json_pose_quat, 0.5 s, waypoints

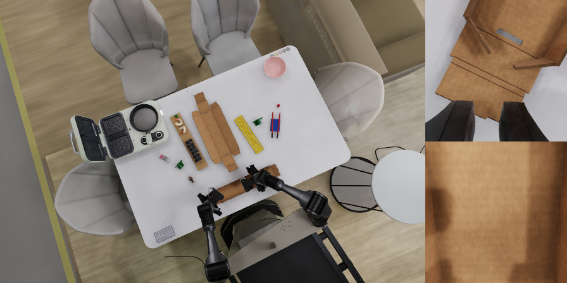R 306 -70 14, -1 8 -100, 100 0 -1, 80. L 303 199 73, 3 -15 -99, -92 -40 3, 13. Camera 401 135 1497, 13 -5 -99, -42 -91 -1
{"right": {"position": [0.306, -0.070, 0.014], "rotation": [0.032, -0.706, -0.707, -0.024], "gripper": 0.080}, "left": {"position": [0.303, 0.199, 0.073], "rotation": [0.056, 0.834, -0.547, 0.057], "gripper": 0.013}}

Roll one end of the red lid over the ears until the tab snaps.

{"right": {"rotation": [0.032, -0.705, -0.708, -0.023], "gripper": 0.079}, "left": {"position": [0.307, 0.217, 0.069], "rotation": [0.035, 0.925, -0.377, 0.037], "gripper": 0.011}}
